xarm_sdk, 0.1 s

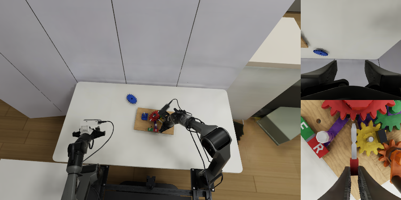R 299 -91 77, 16 19 -97, 75 -66 0, 9. L 220 325 186, 68 5 -73, -6 100 1, 54. Camera -95 6 1091, 49 0 -87, 3 -100 1
right.set_servo_cartesian([298.6, -90.6, 77.2, -179.7, -14.7, 48.8])
right.set_gripper_position(76)
left.set_servo_cartesian([220.4, 324.8, 186.3, 179.2, 42.8, -177.1])
left.set_gripper_position(456)

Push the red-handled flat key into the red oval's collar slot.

right.set_servo_cartesian([298.1, -88.7, 77.8, -179.7, -14.8, 49.2])
right.set_gripper_position(0)
left.set_servo_cartesian([220.2, 324.7, 186.1, 179.3, 42.8, -177.0])
left.set_gripper_position(457)
